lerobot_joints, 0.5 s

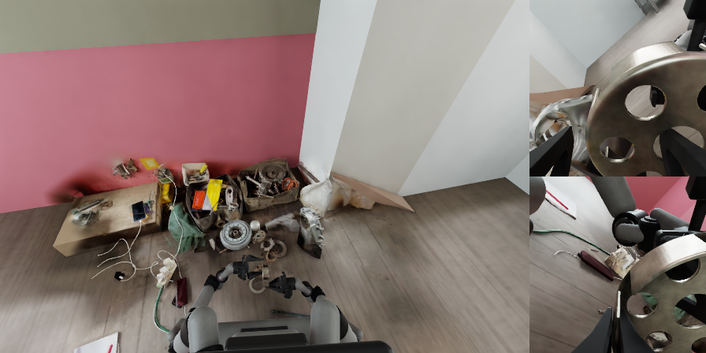R joints 6 33 -22 -83 0 -70 -56, 323 -27 199, -1 100 1, 76 0 66, 4. L joints -1 30 -22 -88 6 -56 -60, 393 -7 261, -1 -100 1, -77 0 -64, 57. Camera -98 11 1354, 71 -5 -71, -7 -100 0
{"right_j1.pos": 5.6, "right_j2.pos": 33.2, "right_j3.pos": -22.2, "right_j4.pos": -82.5, "right_j5.pos": 0.5, "right_j6.pos": -70.4, "right_j7.pos": -56.4, "right_grip.pos": 5, "left_j1.pos": -1.1, "left_j2.pos": 30.2, "left_j3.pos": -22.1, "left_j4.pos": -88.1, "left_j5.pos": 5.7, "left_j6.pos": -56.2, "left_j7.pos": -59.5, "left_grip.pos": 63}

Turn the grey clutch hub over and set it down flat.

{"right_j1.pos": 7.6, "right_j2.pos": 37.4, "right_j3.pos": -20.4, "right_j4.pos": -89.5, "right_j5.pos": -3.4, "right_j6.pos": -64.0, "right_j7.pos": -54.1, "right_grip.pos": 0, "left_j1.pos": -2.2, "left_j2.pos": 35.7, "left_j3.pos": -21.3, "left_j4.pos": -87.3, "left_j5.pos": 11.5, "left_j6.pos": -58.8, "left_j7.pos": -62.9, "left_grip.pos": 63}
